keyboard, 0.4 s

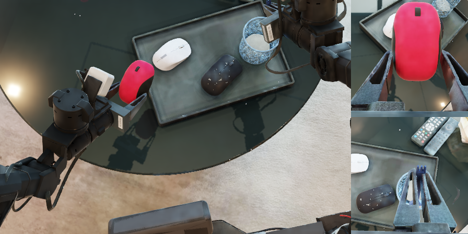R 195 853 431, -36 64 68, 89 0 46, 6. L -94 879 257, 55 51 66, 83 -26 -49, 55. Camera 1081, 0 97 23, 100 0 0

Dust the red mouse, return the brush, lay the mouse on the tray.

R> f1 x6 L> x41
